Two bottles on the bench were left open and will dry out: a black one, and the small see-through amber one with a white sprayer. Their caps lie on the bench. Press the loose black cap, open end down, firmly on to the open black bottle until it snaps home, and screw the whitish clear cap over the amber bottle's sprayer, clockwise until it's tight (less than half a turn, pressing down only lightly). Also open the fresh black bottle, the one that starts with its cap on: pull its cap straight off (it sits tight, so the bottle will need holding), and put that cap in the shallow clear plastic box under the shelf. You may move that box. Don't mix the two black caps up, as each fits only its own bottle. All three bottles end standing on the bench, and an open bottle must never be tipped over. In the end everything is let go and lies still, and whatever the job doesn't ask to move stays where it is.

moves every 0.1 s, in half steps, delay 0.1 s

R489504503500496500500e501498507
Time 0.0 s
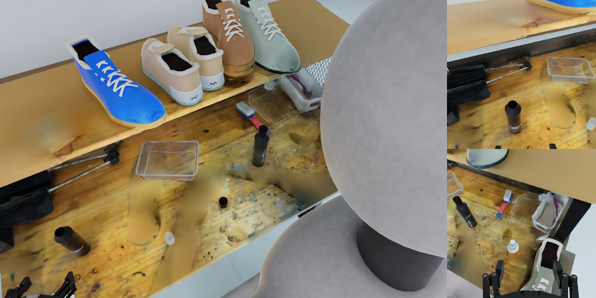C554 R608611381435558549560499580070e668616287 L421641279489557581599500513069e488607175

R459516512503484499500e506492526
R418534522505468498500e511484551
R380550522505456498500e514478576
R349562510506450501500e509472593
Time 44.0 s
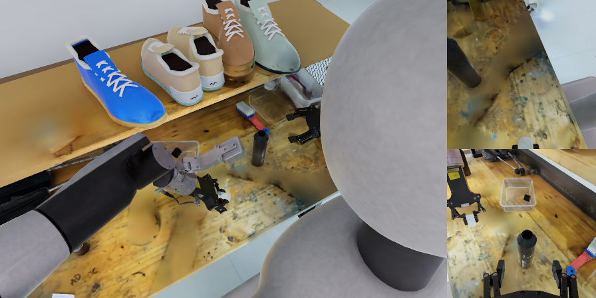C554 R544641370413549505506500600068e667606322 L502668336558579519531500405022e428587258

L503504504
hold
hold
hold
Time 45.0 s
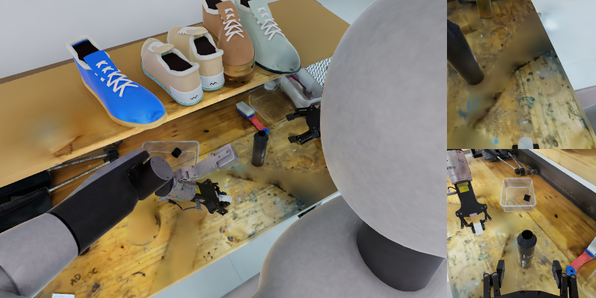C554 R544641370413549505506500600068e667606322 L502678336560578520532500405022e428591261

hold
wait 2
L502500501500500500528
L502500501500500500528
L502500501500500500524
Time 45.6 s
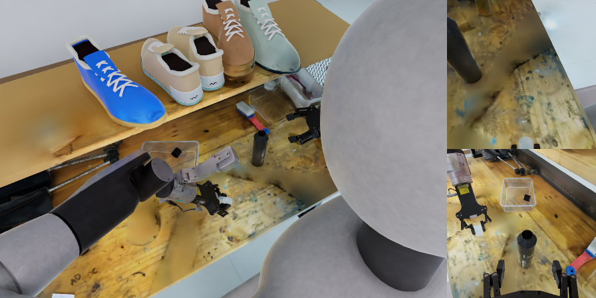C554 R544641370413549505506500600068e667606322 L502678336560578520532500405043e428592261

L500500500500500500507
hold
hold
hold
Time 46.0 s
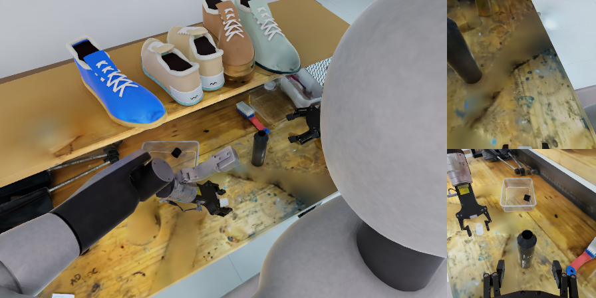C554 R544641370413549505506500600068e667606322 L503677336560578520532499405050e428591261

hold
L500466500500500500507
L500432500500500500507
L500444504502500501505
L500478504
hold
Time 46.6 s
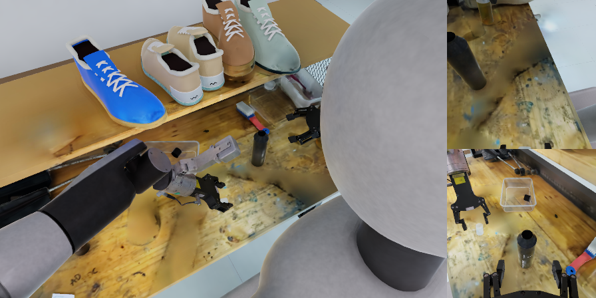C554 R544641370413549505506500600068e667606322 L502670336559578520533500405056e428588259

hold
hold
L503502499498502504500e502496508
L506516501492504514500e509488534
L508530502488506527500e520478565
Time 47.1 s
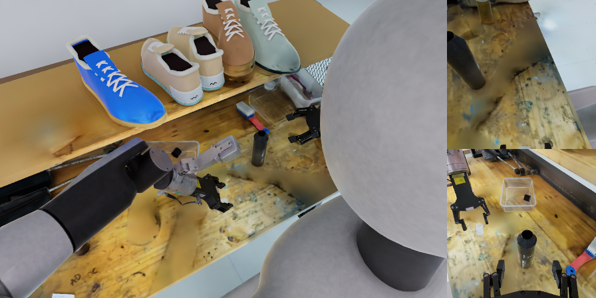C554 R544641370413549505506500600068e667606322 L503672336554583516531498405056e431586266

L508536502486510540500e533468588
L504536502485510549500e545462599
L498530504489510551500e557462598
L494520503491510547500e559464586
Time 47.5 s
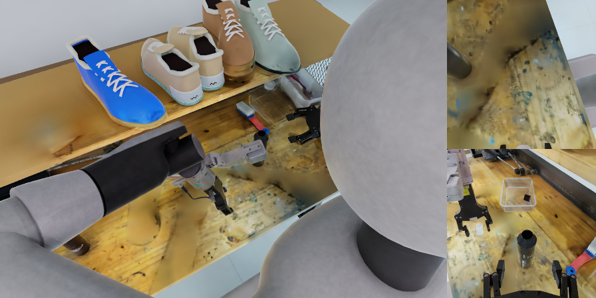C554 R544641370413549505506500600068e667606322 L503679336528596505527498404056e437581279

L492512502494508540500e553472567
L495506504498506526500e536482542
L498502504499504511500e516492517
hold
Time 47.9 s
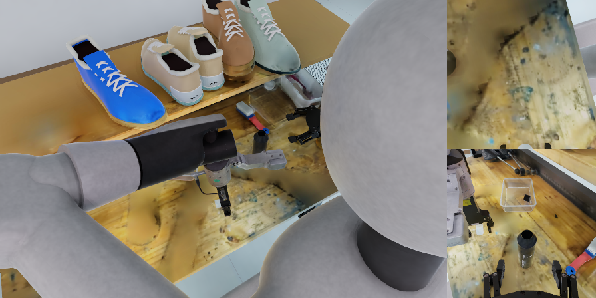C554 R544641370413549505506500600068e667606322 L502680336509600502523500403056e445577289

hold
hold
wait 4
L500500500500500500460
L500500500500500500460
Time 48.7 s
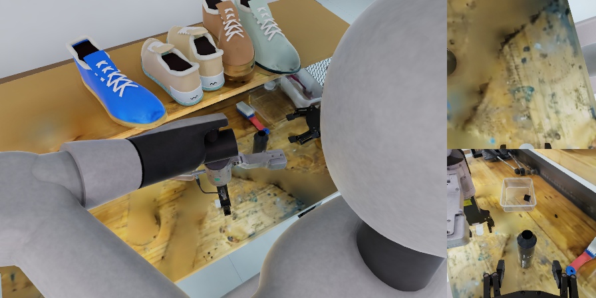C554 R544641370413549505506500600068e667606322 L501680337508600502523500403044e445577290

L500500500500500500460
L500500500500500500476
L500500500500500500480
L500500500500500500480
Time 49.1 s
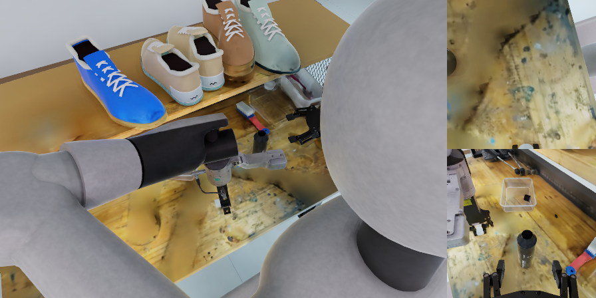C554 R544641370413549505506500600068e667606322 L501679336508600501523499403022e445575288

L500500500500500500480
L500466500
L500432500
L524432497508494486490
L546452490512486470490
L552464483510484464490
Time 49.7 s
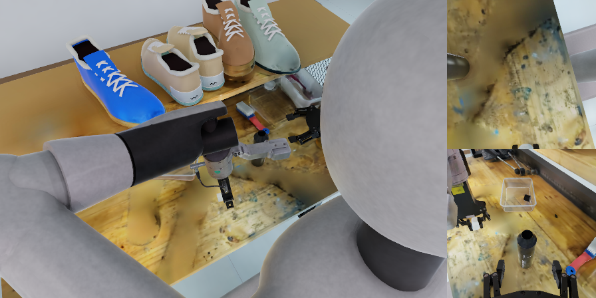C554 R544641370413549505506500600068e667606322 L507668335520598507529501404022e441574282

L553464481510486464490e463522446
L534478487505492478490e481506467
L507494495501498494490
hold
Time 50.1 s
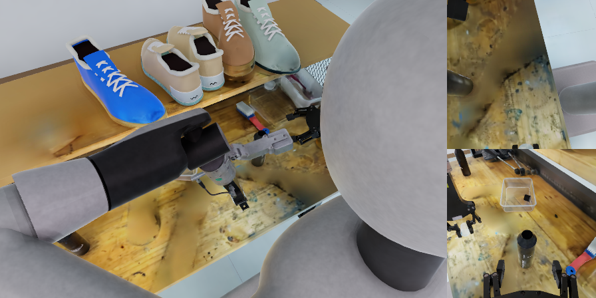C554 R544641370413549505506500600068e668607321 L513664333532594511534500406021e437577277

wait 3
R528502533506510494500e504508484
R597504599513534480500e509522453
R661498645517554473500e514534428
R650492618510548481500e509530437
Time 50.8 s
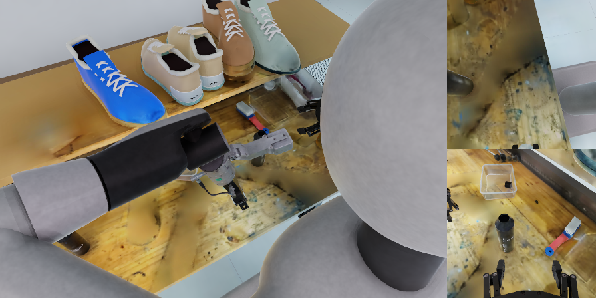C554 R565642389425559529529489595068e669609316 L513664334532594511534500406021e437577276

R574492553504524493500e503516470
R518496512503506499500
hold
hold
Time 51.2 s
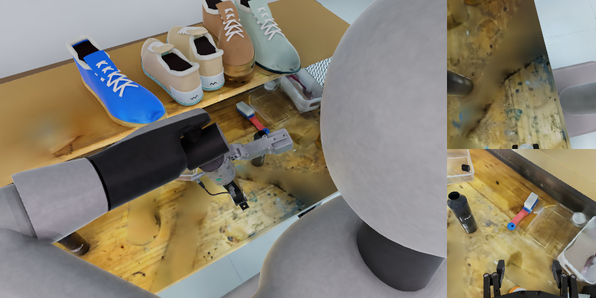C554 R571641393428560535535488593068e669612310 L513664334532594511534500406021e437577276

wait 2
R519512494493508496500e500506487
R563542475479522489500e500522453
R593560457470534484500e498532427
R578548460474530489500e495528434
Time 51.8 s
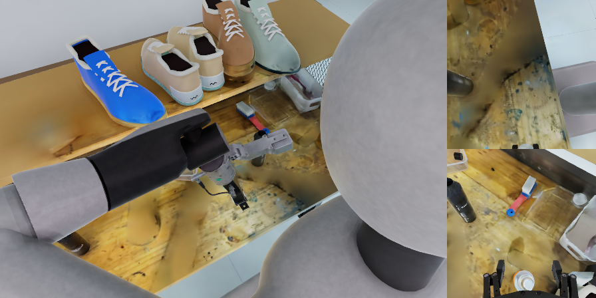C554 R582649388438570536547497588068e669614305 L513664334532594511534500406021e437577276

R534520479488514496500e497514467
R507502495
hold
hold
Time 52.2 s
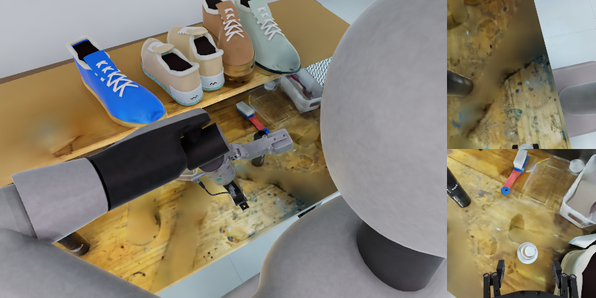C554 R586651386442573536552500585068e669617300 L513664334532594511534500406021e437577276

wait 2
R492520507e501498507
R474566518498502504500e503492524
R463604519494506503500e503486538
R472598506490506502500e503488533
R488550496494502499500e500494516
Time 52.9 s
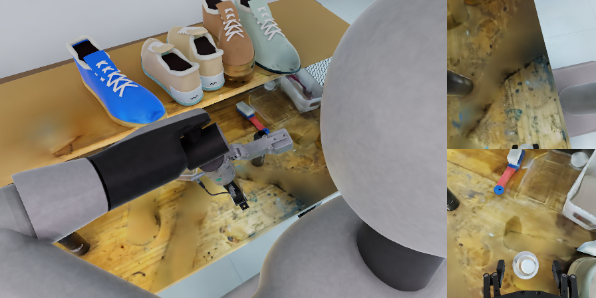C554 R581667389442573536555503583068e669616303 L513664334532594511534500406021e437577276

R499514497
hold
hold
hold
R500502500500500500460
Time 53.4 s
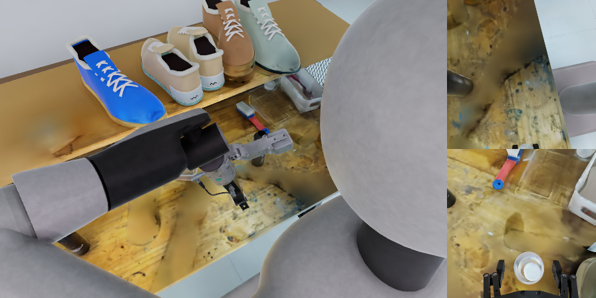C554 R581668389442573536556503583068e669615304 L513664334532594511534500406021e437577276

R500502500500500500460
R500500500500500500460
R500500500500500500462
R500500500500500500463
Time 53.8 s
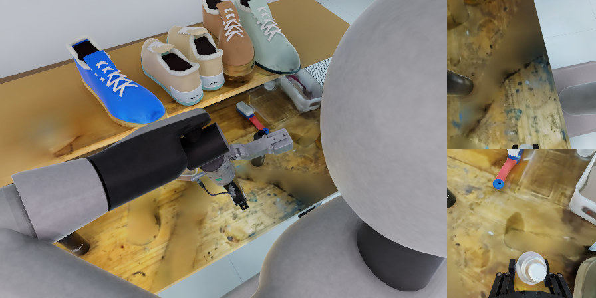C554 R581669389442573536556503583038e669615304 L513664334532594511534500406021e437577276

R500500500500500500463
R500500500500500500463
R500470500
R500440500
R497450505
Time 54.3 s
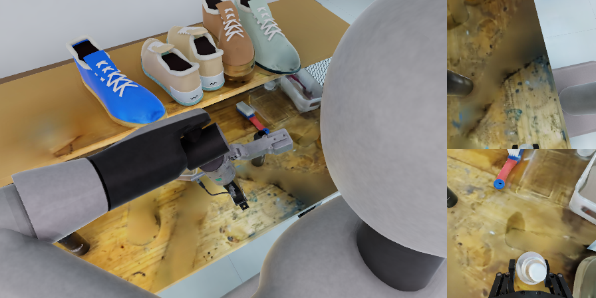C554 R581662389442574536556504583038e669615305 L513664334532594511534500406021e437577276

R497480505
hold
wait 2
R489496494502494501490e500496504
R463494480504478502490e501486519
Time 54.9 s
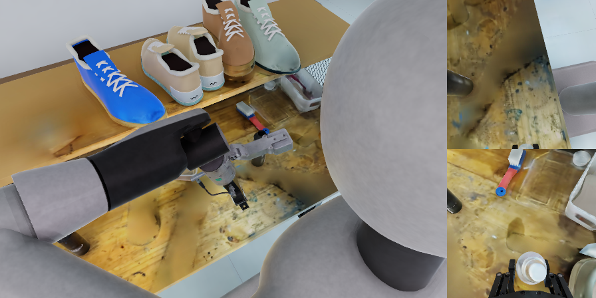C554 R580661389441573535555503584038e669614306 L513664334532594511534500406021e437577276

R433494455505456503490e502474539
R417498426504438502490e500466555
R418506399500426500490e495462565
R432514385499422497490e491462568
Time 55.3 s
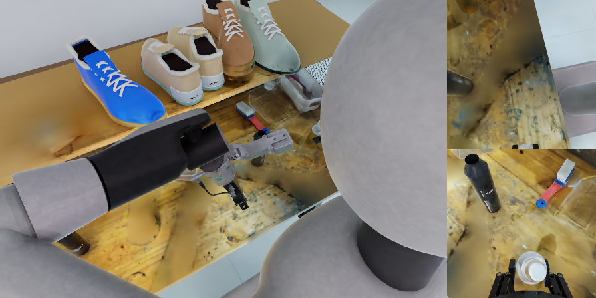C554 R564659375430571510516501599038e669609314 L513664334532594511534500406021e437577276

R457520384498426495490e487466563
R480522401497440494490e487474550
R493516437497462494490e489486533
R500506475497486496490e495494513
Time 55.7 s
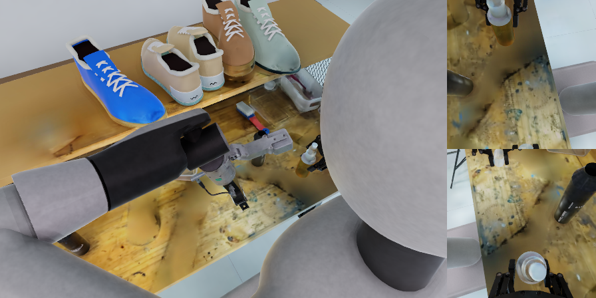C554 R558663355435573479473504596038e667604324 L513664334532594511534500406021e437577276

R500500496
hold
hold
hold
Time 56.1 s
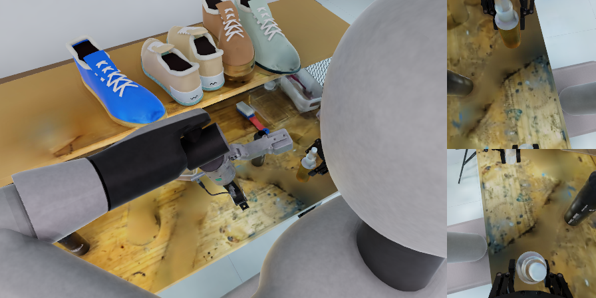C554 R559663354435573478472504596038e666604326 L513664334532594511534500406021e437577276

hold
R499510502e499500502
R499532502e496500507
R501538503e497500510
R502522501e497500505
R502506501
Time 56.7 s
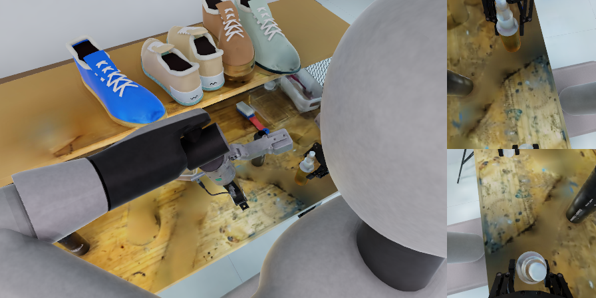C554 R558668354435573478473504596038e666604326 L513664334532594511534500406021e436577276

hold
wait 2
L534474518506494485490
L565450535511486472490
L578442541515484467490
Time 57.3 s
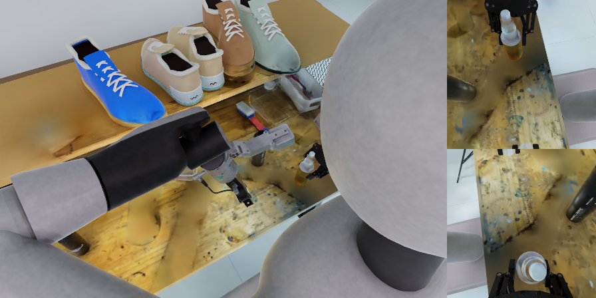C554 R558668355435573479473504596038e666604326 L519659337541590517539500408021e436579276

L579444540515486467490
L578444537515486467490
L577444539515486467490
L580444538515488467490
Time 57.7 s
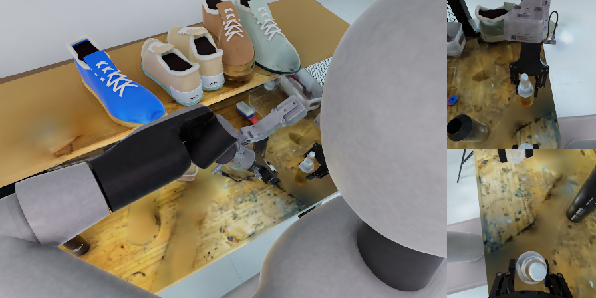C554 R559668355435573479472504596038e666604326 L535647346557575533549501413021e435585278

L580444536517486468490
L550470517509492482490
L519494499
hold
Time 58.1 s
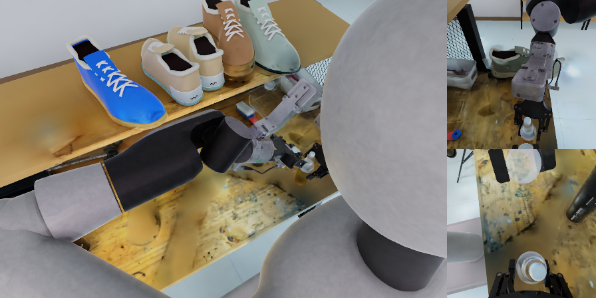C554 R559668355435573479472504596038e666604326 L545639351565564542554500416021e436589281

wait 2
L504502502501500498490e499508502
L513500509505502491490e500524504
L526498519509502482490e501548507
L536500526511502474490e502570508
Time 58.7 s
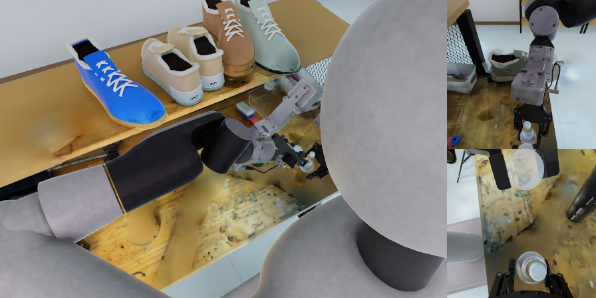C554 R559668355435573479472504596038e666604326 L547639353568558544553501416021e437595282

L544500528514502469490e506590506
L544500528517500464490e510604498
L540498523519498460490e516612488
L532502517518496462490e521616477
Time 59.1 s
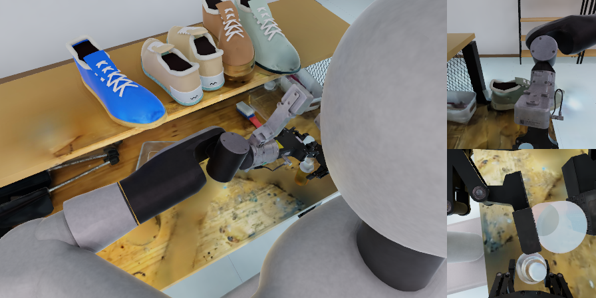C554 R559668355435573479472504596038e666604326 L557637360581530551553500415021e439615280

L527506510517496464490e526614468
L520508504519494465490e532608461
L513512498517492468490e533598454
L507516490513494475490e534584453
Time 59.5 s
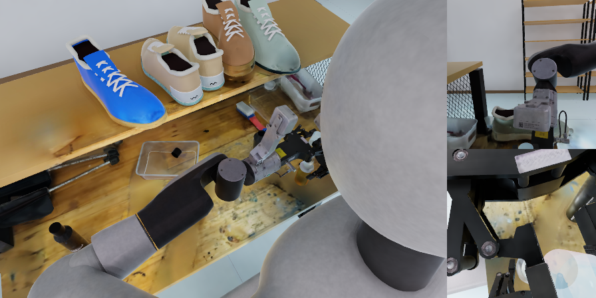C554 R559668355435573479472504596038e666604326 L560637361582505556556500417021e444633275

L504516488510494481490e531568455
L503514490508496486490e525548466
L502510492505498491490e516528479
L499506497e507512490
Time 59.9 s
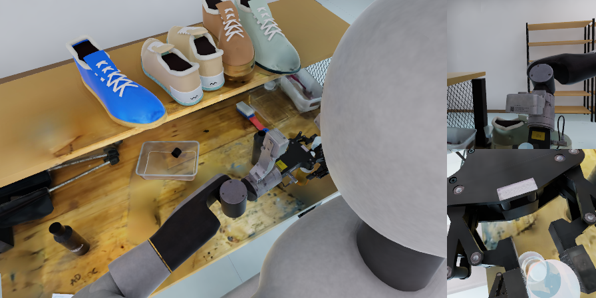C554 R559668355435573479472504596038e666604326 L561639359581493559559500419021e448643268

hold
hold
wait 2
L500522500495500502490e502502496
L496562498486500506490e501506489
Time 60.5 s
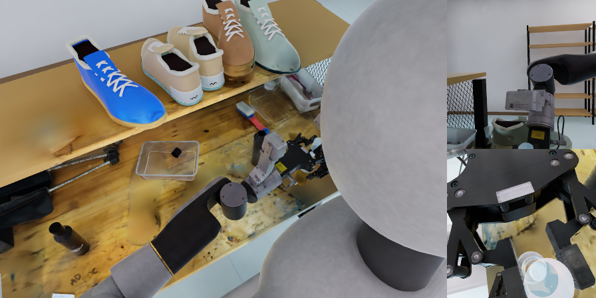C554 R559668355435573479472504596038e666604326 L560641359580493559559499419021e449645267

L495574497483500507490e502508488
L495548497488500505490e500504491
L496514498
hold
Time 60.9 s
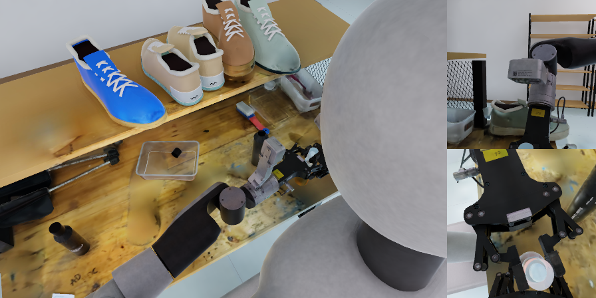C554 R559668355435573478472504596038e666603327 L560650359581500559559495419021e449645266

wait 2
R500500500501484503490 L498508499498508499490
R500500500501472503490 L498514499499518497490
R500500504502480501490 L498510504501512498490
R500500504502478501490 L498512504499514502490
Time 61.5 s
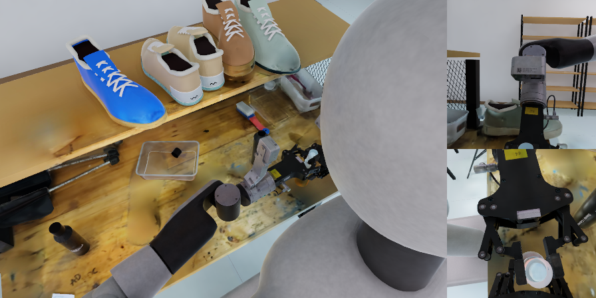C554 R559668354438572470460503592038e664602332 L560650358585498552552494415021e449645267

R501500503503470504490 L500514500497520501490
R500500504503466504490 L499514502497522501490
R500500504501466503490 L498514504497522501490
R498500504502464501490 L498514504499522502490
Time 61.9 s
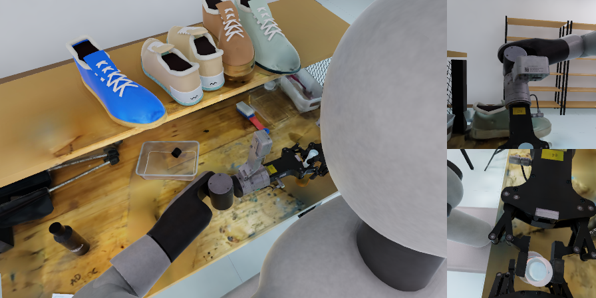C554 R559669354446571455437501578038e658598342 L560650358593497536535493407021e450643273

R498500504504464502490 L498514504499522502490
R498500504503466504490 L501514503497522501490
R498500504501466503490 L501514503497522501490
R498500504501464503490e447466549 L500514504497524501490
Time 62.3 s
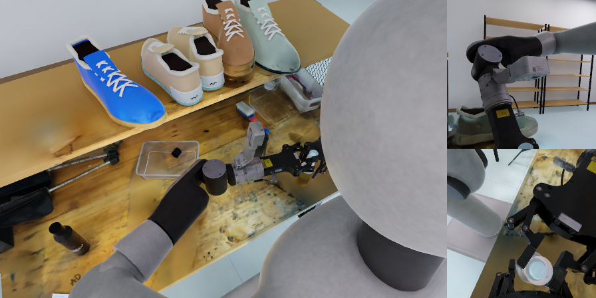C554 R560669354456571445421499561038e651594350 L560650357598495521521492403021e452641278

R498500504501464503490e443464547 L501514503498524504490
R499500506502480501490 L500512504498512504515
R497500505 L500512504498502504515
R498500504 L499510502499500502513
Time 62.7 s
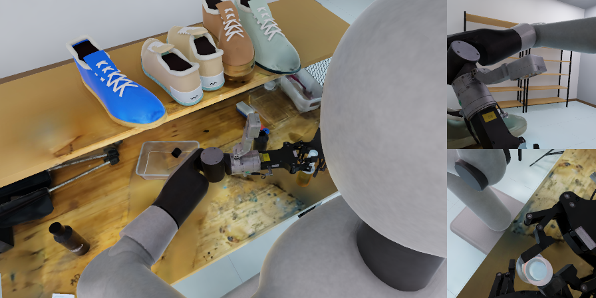C554 R559669354464570438412498548038e644591356 L560652357599496511511491401032e455640284

hold
hold
hold
hold
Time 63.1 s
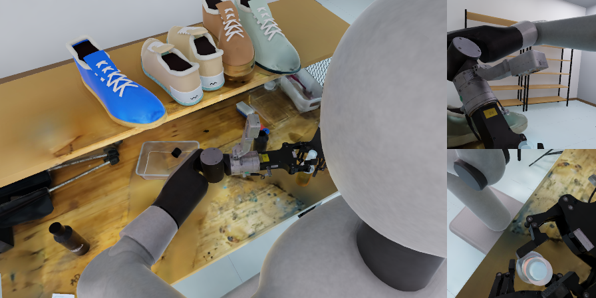C554 R559669355464570438413498548037e645591355 L560652358599496511511491401035e454640282

R500500500501516498490 L502498501501484503500
R498500499499532497490 L501494503501468503500
R501500498499538497490 L497494494501464503500
R502500496499536497490 L497492494501464503500
R502498496499536497490 L498494495499466502500
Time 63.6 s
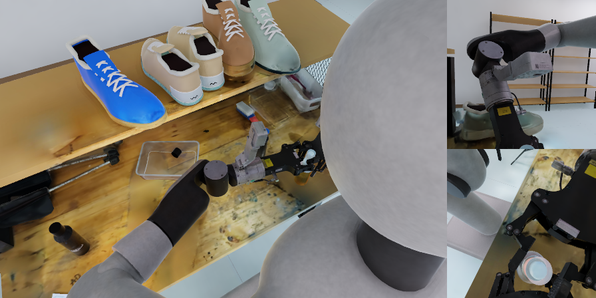C554 R559669355450572451430500571037e654595347 L560651359592499539539493408035e450642273

R502498496497536496490 L498498495499466502500
R502500496496536498490 L498500495501464503500
R500500496498536499490 L502500492502464501500
R501498494499538497490 L503500490500466500500
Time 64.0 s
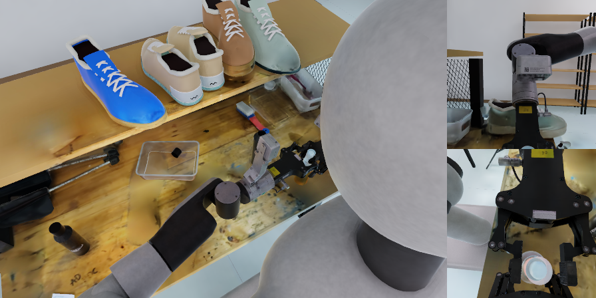C554 R558669355440572465451502587037e661601336 L559651360578500563563496422035e450646265

R503498495497538496490 L503502490499466502500
R502498496496536498490 L505502491499466502500
R499498497496536498490 L507500490500466500500
R499500497499536497490 L509498491500466500500
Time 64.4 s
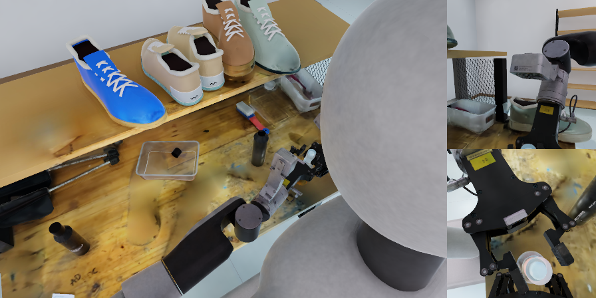C554 R558668355435573481477504597037e666607325 L558651360558501581581498442035e455652261

R500500496499536497490 L509500491499466502500
R500498496498522499490 L509498491500482500466
R501500494498506499490 L511498492499496497466
R500500496 L501498498500500500478
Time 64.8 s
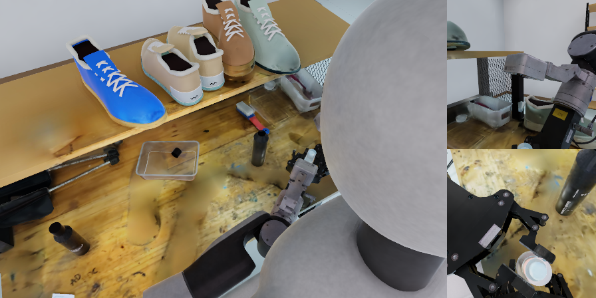C554 R558668355434574490489504599037e668610319 L559651359548502588588499452021e460656260

L504500497500500500480
L504498497500502500480
L503498499500502500480
R499500497499490502490 L503502499499512497490
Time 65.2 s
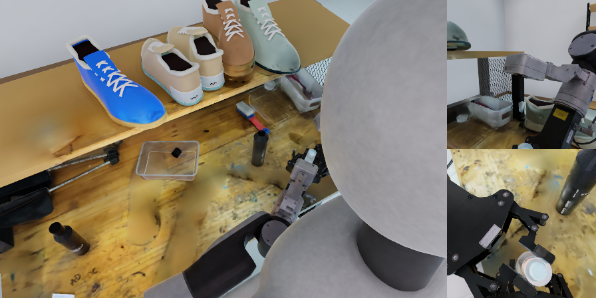C554 R558668355434574490489504599037e668609320 L559651359548502588588499452021e459655260

R501500498499478502490 L501504498499522497490
R501500498501474503490 L498506499500524500490
R500500500501474503490 L498506499500524500490
R500500500501474503490 L499508502498526499490
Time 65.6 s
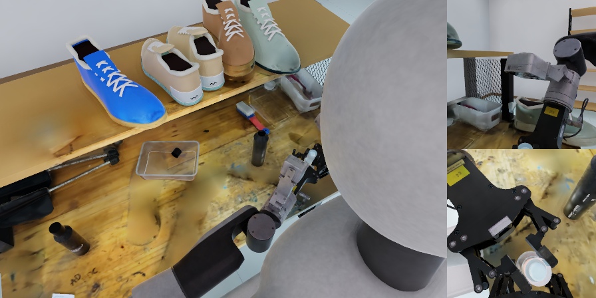C554 R559669355435573479473504596037e666607325 L560651358562500579579497438021e454652261

R499500502502476501490 L497510501498524499490
R497500501504470502490 L496508503498528499490
R497500501503464504490 L496508503498534499490
R500500500500500500490 L500500500500500500490
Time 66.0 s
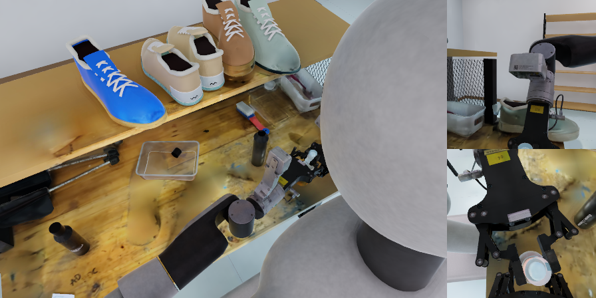C554 R559669355440572467454503589037e663603332 L560651359576499565564495424021e450648263

R500500500500500500490 L500500500500500500490
R503498495499492502490 L504500493499510497490
hold
hold
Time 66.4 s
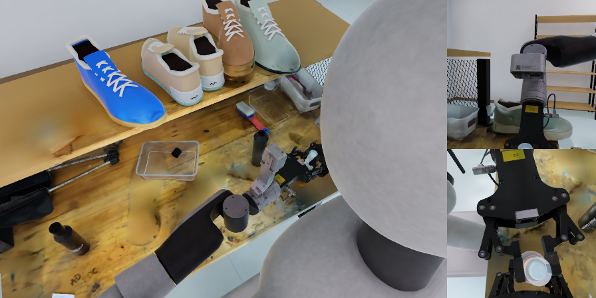C554 R559669354440572465453503588037e663602334 L560651358578499563563494422021e450646264

hold
L499502502500504500490
L500502500498510499490
L500502500498512499490
L500500500500510500490
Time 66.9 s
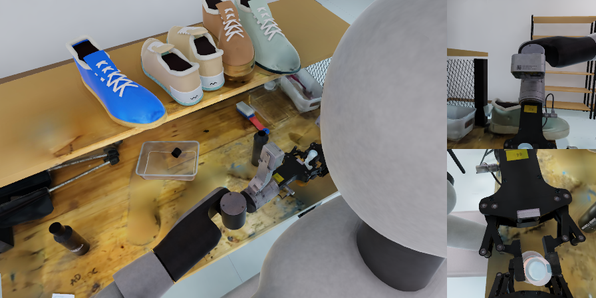C554 R559669354440572465453503588037e663602334 L560651358581499559558494419021e449646265

hold
hold
hold
hold
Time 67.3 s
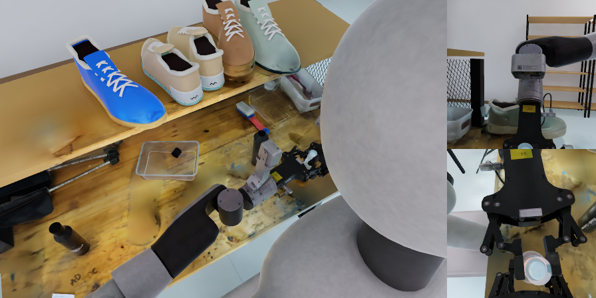C554 R559669354440572466453503588037e663602334 L560651358582499557557494418022e449645266

L500502500500502500523
L500502500500500500523
L500500500500500500519
hold
hold
